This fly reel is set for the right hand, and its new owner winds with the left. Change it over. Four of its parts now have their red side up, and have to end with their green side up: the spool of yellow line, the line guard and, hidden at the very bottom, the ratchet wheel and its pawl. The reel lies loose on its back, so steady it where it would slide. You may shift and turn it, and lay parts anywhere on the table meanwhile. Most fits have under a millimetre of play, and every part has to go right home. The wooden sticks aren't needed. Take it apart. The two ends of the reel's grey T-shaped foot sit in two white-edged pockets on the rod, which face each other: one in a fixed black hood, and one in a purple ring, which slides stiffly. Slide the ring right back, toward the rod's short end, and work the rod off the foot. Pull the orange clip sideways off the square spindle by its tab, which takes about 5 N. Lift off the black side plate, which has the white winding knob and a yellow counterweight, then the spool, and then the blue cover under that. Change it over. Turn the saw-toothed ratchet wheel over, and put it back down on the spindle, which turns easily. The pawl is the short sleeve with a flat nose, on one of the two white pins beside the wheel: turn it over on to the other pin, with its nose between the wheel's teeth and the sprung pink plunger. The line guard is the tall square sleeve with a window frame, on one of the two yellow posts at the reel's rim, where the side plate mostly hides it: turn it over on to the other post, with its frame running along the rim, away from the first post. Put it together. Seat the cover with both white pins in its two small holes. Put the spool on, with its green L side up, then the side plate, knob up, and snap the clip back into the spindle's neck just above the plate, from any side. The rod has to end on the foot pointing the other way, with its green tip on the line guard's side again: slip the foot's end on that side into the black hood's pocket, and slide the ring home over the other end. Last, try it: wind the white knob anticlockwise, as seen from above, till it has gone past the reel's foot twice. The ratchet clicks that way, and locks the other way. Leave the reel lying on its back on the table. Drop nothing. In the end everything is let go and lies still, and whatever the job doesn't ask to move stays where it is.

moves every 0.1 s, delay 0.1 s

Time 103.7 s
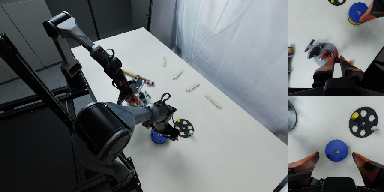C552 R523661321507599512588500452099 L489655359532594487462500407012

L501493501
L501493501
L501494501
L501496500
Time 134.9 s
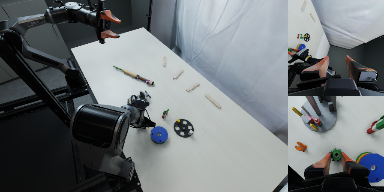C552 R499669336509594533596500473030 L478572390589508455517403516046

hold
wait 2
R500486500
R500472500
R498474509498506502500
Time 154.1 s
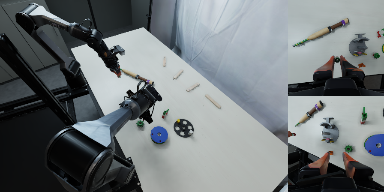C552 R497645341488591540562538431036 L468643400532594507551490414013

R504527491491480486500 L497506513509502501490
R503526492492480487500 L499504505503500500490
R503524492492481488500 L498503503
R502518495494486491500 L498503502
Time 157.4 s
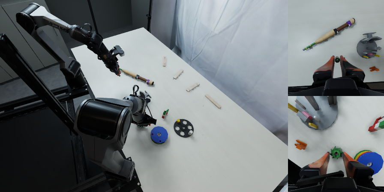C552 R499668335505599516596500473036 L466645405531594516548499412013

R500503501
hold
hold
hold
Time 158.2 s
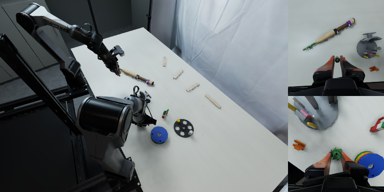C552 R499669336505599516596500474024 L466645405531594516548499412013

R500500500500501501477
R500490500
R499480500
R499481501
R500485502
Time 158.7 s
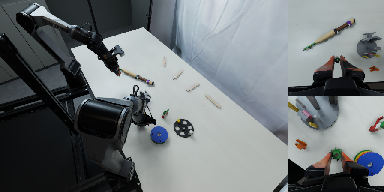C552 R499667335504599515596500474024 L466645405531594516548499412013

R501491503
R501493504
R502493504
R502493504
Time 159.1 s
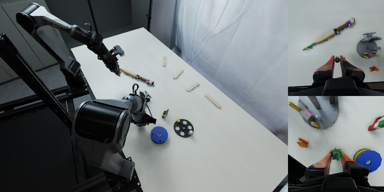C552 R499666335504599515596500474024 L466645405531594516548499412013

R501495503
R501497502
hold
hold
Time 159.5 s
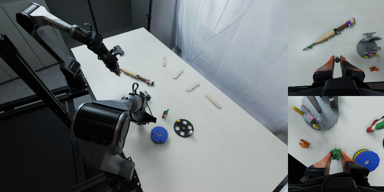C552 R499664336504599516596500474024 L466645405531594516548499412013

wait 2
R500480502500502500490
R500459505500503500490
R500456517499510500490
R499465526498515500490
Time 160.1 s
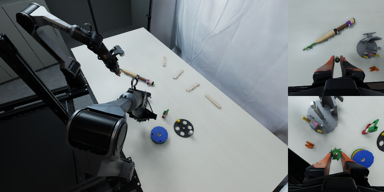C552 R499656338504598517595501470024 L466645405531594516548499412013

R499478534497519500490
R499487537496521500490
R498495536496522500490
R496499535497522500490
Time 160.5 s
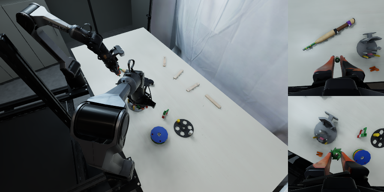C552 R499647350507599515587502450024 L466645405531594516548499412013

R495502534498521499490
R494504530498519499490
R495505522498514499490
R495505518498511499490
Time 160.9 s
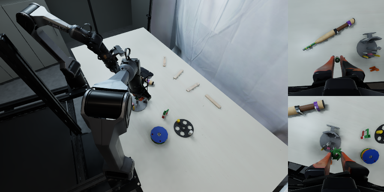C552 R497646362510599513572502431024 L466645405531594516548499412013

R496505515498510498490
R497505513498509498490
R497506511498507498490
R497506509498505498490
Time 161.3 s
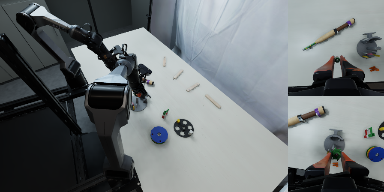C552 R495646368512599512564502423024 L466645405531594516548499412013

R498506507498504498490
R499508505498503498490
R499510504498503498490
R499512503498502499490
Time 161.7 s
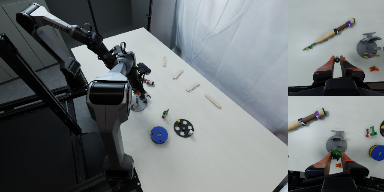C552 R494646370513599511559502419024 L466645405531594516548499412013

R499510502
R500507501
R500505501
R500505501
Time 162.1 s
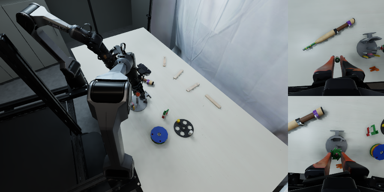C552 R494648371513599510557501418024 L466645405531594516548499412013

R500505501
R500506500
R500504500
R500502500
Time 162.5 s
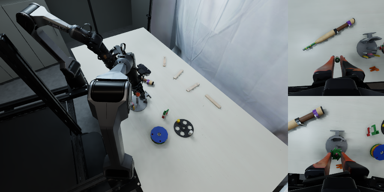C552 R494649371513599509558500418024 L466645405531594516548499412013

hold
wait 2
R501503499501498499490
R502505498501496499490
R502506498501496499490
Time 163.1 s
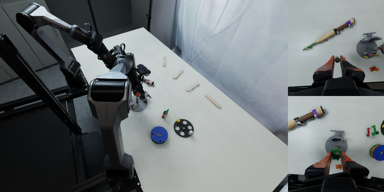C552 R494649371514599509558499419024 L466645405531594516548499412013

R501506498
R501505498
R500505498
R500507498
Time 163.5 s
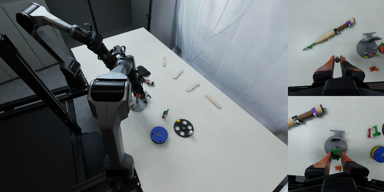C552 R494651370515598510560499420024 L466645405531594516548499412013

R501508499
R500508499
R501510499
R501511498
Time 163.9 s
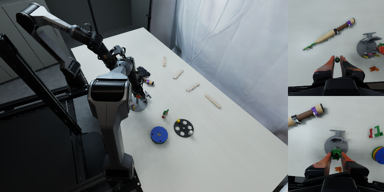C552 R494653371514598511561500420024 L466645405531594516548499412013

R501510498
R501510498
R501511498
R501510498
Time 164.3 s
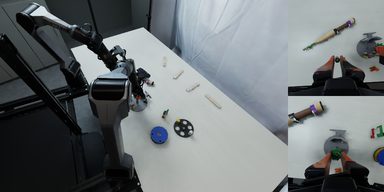C552 R494655371514598511561500421024 L466645405531594516548499412013

R500510498
R501511498
R501510498
R500510499499501500490
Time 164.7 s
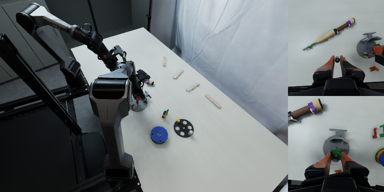C552 R494658371515598511561500421024 L466645405531594516548499412013

R501511498
R501510498
R500509499
R500510499
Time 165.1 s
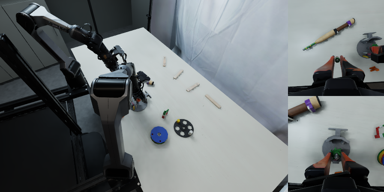C552 R494660370515598510560499420024 L466645405531594516548499412013

R501510499
R500510499
R500510499
R500510499
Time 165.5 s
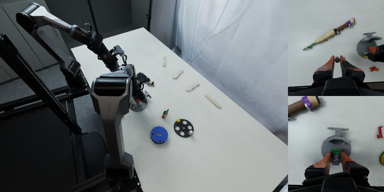C552 R495663371515598510560499420024 L466645405531594516548499412013

R500510499501501501490
R500510498
R501509498
R501510499
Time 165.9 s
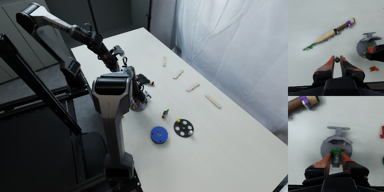C552 R494666371515598510560499420024 L466645405531594516548499412013

R501511499
R501510499
R501507499
R501504499
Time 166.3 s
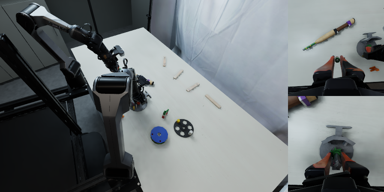C552 R494668371514598510560500420024 L466645405531594516548499412013

R500500500
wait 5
R500500500500500500514
R500500500500500500511
R500486502501500500509
R500471503
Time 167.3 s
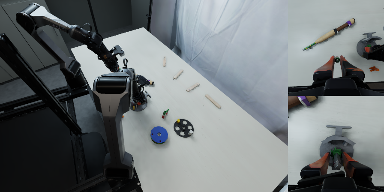C552 R494668371514598510560500420034 L466645405531594516548499412013

R500458503
R500451501
R507454494500498501500
R516458487498496501500
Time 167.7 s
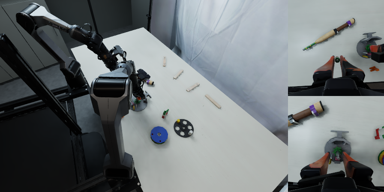C552 R495657373515598512560501420034 L466645405531594516548499412013

R515470487498496501500
R521485487498495501500 L510503489
R526496487499493501500 L521505478500500501490
R533502486499491502500 L530505470500499501490
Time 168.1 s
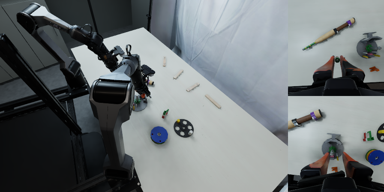C552 R501649369514599510563499423034 L467646404530594517548500412013

R524502489499493501500 L524502477
R522504488500493501500 L521504476
R524505486501493501500 L521507472
R529507482501492501500 L524509466500498500490
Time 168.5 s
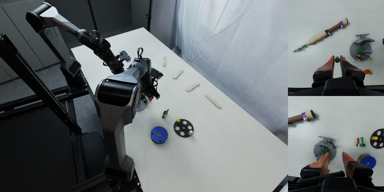C552 R510651365512599509569498428034 L475648396529594517549501413013

R522504487501494501500 L518506475
R521504486502493500500 L516507473
R522504484502493500500 L515510470
R524506482502493500500 L516511466
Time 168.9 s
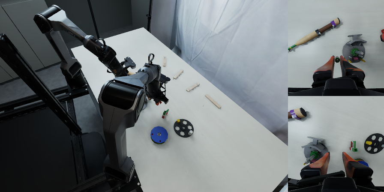C552 R519654360511599509574498433034 L481651387529594517550501413013

R520504486502494500500 L513509473
R517502487502495500500 L509507480
R514501488502495500500 L505507486500499499490
R512501488502496500500 L504506489
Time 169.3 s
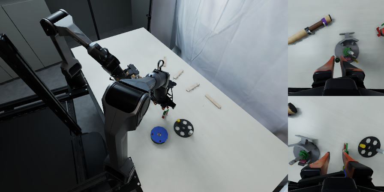C552 R526657354510599510578499438034 L485654378529594518550501413013

R510500490502496500500 L504505490
R508499492502497499500 L504504491
R507499493502498499500 L504503492
R506499494 L504502492
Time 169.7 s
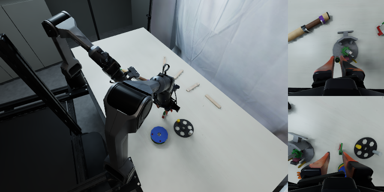C552 R529658351509599511581499441034 L486656376529594518551501414013

R506499494502498500500 L504502492
R506498495 L504502492
R505498496 L503502493
R503497497 L503501494
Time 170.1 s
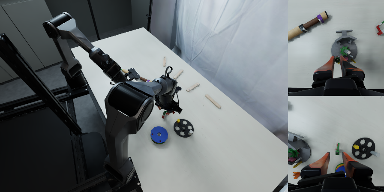C552 R532659349509599512582499442034 L486657375529594518551501414013

R501497498 L503500496
R500497499 L502499496
R499497500 L502499496
R499496500 L502499497
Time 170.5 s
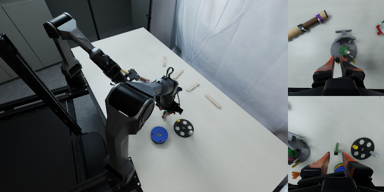C552 R532659349509599512582499442034 L486658374529594518551501414013

R500497500 L502499497
hold
hold
hold
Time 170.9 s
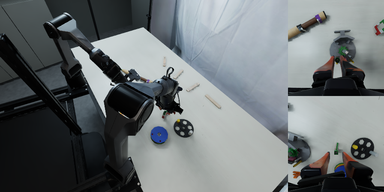C552 R532658349509599513582500442034 L487658374530594518550501414013

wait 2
L500502500
L499504499500499499490
L499505499
L499506499
L498506501
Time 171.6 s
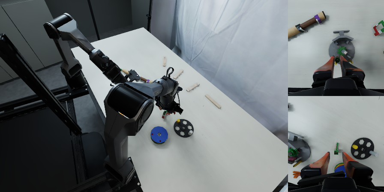C552 R532658349509599513582500442034 L488658373531593518551499414013

L497504501
L497503502
L497503502
L497503502
L497503502
L497502502
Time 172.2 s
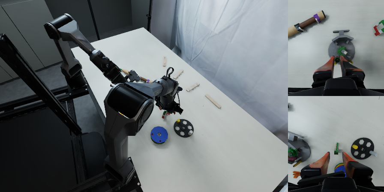C552 R532658349509599513582500442034 L488659373531593518551500414013

L498502501
hold
hold
hold
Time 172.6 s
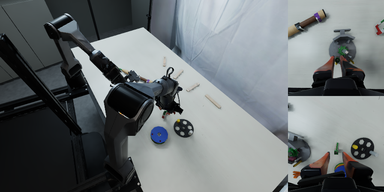C552 R532658349509599513582500442034 L487659373530594518551500414013

L500501500
L499503500501499501490
L499505500
L499505501
L499506501
L498508501
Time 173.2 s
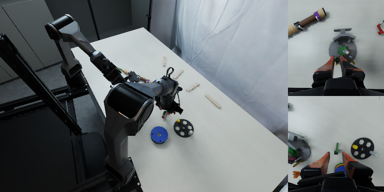C552 R532658349509599513582500442034 L487661373530594519552501414013

L498509501
L498509500500500500490
L499509500
L499508500
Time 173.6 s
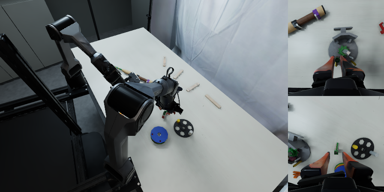C552 R532658349509599513582500442034 L487663373530593519552500414013

L500508500
L501509499499500499490
L501508499
L501505499
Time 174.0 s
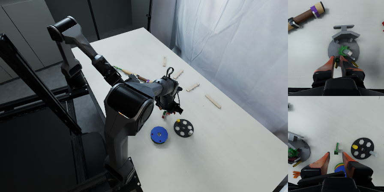C552 R532658349509599513582500442034 L487666373531593518552500414013

L500502500
hold
hold
hold
